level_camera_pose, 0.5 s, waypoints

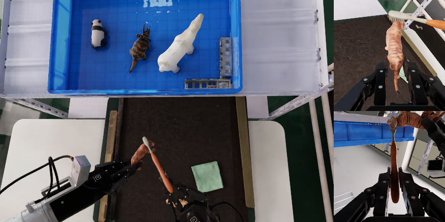R -59 559 -42, -61 -12 79, -79 18 -58, 13. L -158 638 -2, 73 48 49, 68 -47 -56, 23. Camera 895, -10 97 24, 99 10 0
R485640240439488579421518442013 L461659250573548549568453444023

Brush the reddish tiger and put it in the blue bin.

R485641241440489579421518442000 L461659250573548549568453444000
